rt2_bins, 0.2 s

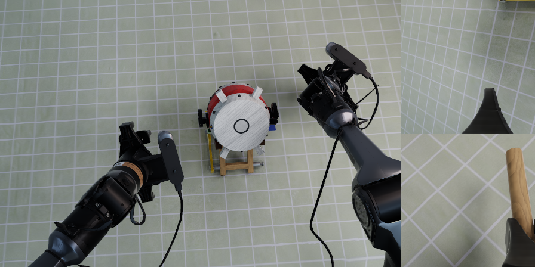R 499 -270 75, 49 -36 -79, -68 -73 -9, 12. L 323 125 189, 64 -20 -75, -77 -20 -60, 51. Camera -5 42 1074, 37 -2 -93, -4 -100 0

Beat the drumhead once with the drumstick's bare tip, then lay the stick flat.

0 130 128 113 122 131 133 255 128 128 128 128 128 128 123
